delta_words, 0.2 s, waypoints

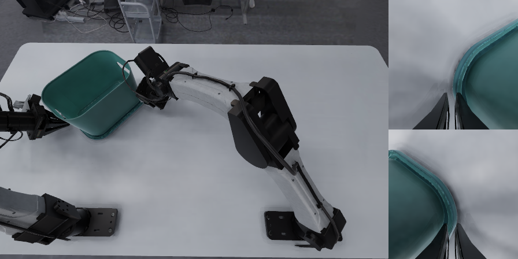R -181 524 341, -59 78 21, 74 62 -26, 10. L -449 530 253, 49 79 36, 64 -61 46, 10. Camera 555, 0 92 39, 100 0 0

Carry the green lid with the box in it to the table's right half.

R left 1 down 3 tipaway 0 close 1 L right 2 down 1 away 1 tipaway 0 open 1
